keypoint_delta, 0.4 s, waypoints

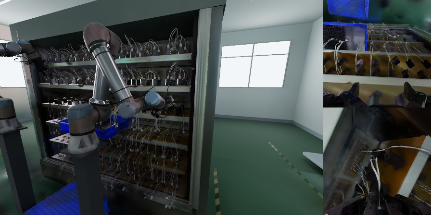R 34 188 957, 27 35 90, 32 84 -43, 4. L -1113 -69 1293, 18 87 45, -94 2 34, 87. Camera 295, 0 19 98, 100 0 0

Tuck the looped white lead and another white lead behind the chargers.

R467479583501503499478499507
